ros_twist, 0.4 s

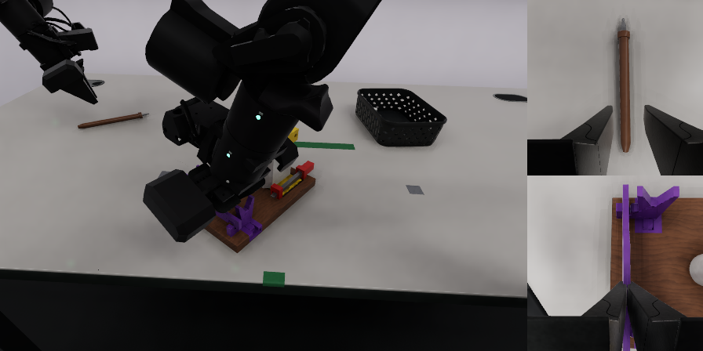R 162 64 50, 26 37 -89, 80 -60 -2, 5. L 461 382 67, 20 -34 -92, -87 -50 0, 27. Camera -110 -2 301, 80 2 -60, 4 -100 2

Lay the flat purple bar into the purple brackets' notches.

right_twist: {linear: {x: 0.001, y: 0.001, z: -0.020}, angular: {x: 0.00, y: 0.00, z: 0.00}}
right_gripper: {position: 0.000}
left_twist: {linear: {x: 0.000, y: 0.000, z: 0.000}, angular: {x: 0.00, y: 0.00, z: 0.00}}
left_gripper: {position: 0.027}
